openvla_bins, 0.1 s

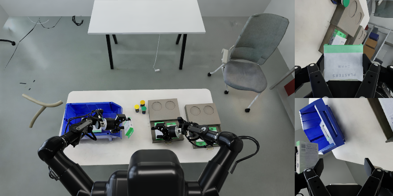R 47 228 1126, -85 15 51, 43 76 49, 80. L -129 165 1112, 79 6 61, 42 -79 -45, 72. Camera 1275, 1 -49 -87

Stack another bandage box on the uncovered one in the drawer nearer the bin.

124 127 120 123 120 137 237 136 131 125 125 136 119 199
